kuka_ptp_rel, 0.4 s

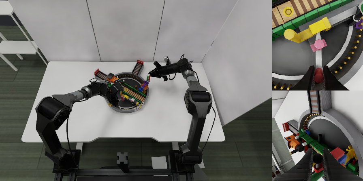R joints -1 127 -100 53 65 3, 488 -149 141, 21 73 -64, -35 -56 -75, 13. L joints -31 107 -66 -16 34 38, 332 67 70, 17 -31 -93, -84 -54 3, 10. Camera -106 -36 939, 51 -2 -86, 1 -100 3

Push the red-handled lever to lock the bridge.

R: PTP_REL {A1 0.00, A2 0.00, A3 0.00, A4 0.14, A5 0.00, A6 0.00}
R: GRIP(26.5)
L: PTP_REL {A1 -0.03, A2 -0.04, A3 0.09, A4 0.03, A5 -0.03, A6 0.02}
L: GRIP(23.8)
